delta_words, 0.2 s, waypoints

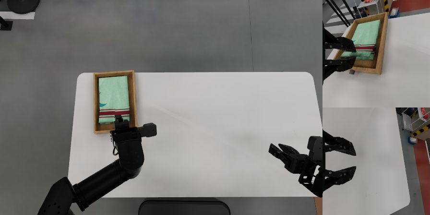R 477 976 93, -13 84 53, 99 17 -2, 35. L -197 1033 210, -29 85 44, 7 48 -87, 12. Camera 1099, 0 97 26, 100 0 0

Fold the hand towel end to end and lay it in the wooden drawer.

R tipaway 0 open 1 L right 1 down 7 near 10 tipaway 0 close 12
